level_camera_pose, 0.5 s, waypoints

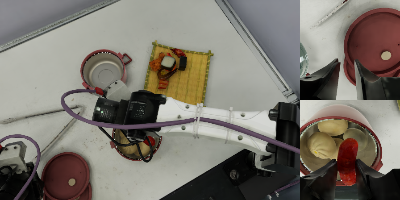R -22 663 95, -12 98 18, 79 -2 62, 27. L -313 694 -52, -8 90 42, 98 -1 20, 24. Camera 775, 1 96 27, 100 -1 0
R495666274488598518579498562027 L422673237492590542598499520024

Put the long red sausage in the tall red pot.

R494675275487597518579499562040 L422673237492591542598499520024
